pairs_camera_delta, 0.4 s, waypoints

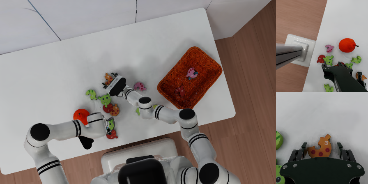R -145 -61 1418, -54 -37 75, 65 -75 10, 62. L -152 157 1335, -1 14 99, -47 -87 12, 63. Camera 1417, 0 -13 -99

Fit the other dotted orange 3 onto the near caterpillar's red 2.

R: position x=-2 y=+1 z=+1 rotation rx=+0.0 ry=-0.1 rz=-0.2 grip=-24 | L: position x=+0 y=+0 z=+0 grip=+1
